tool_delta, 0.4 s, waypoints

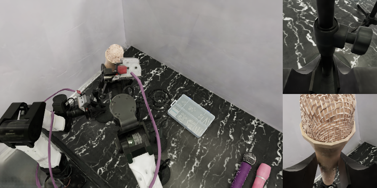R -99 427 338, -25 -19 95, 90 31 30, 33. L -188 786 360, 94 12 33, 34 -1 -94, 16. Camera 853, 0 87 49, 100 0 0

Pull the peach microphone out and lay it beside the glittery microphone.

R511506501497504499467 L501500500500500500532
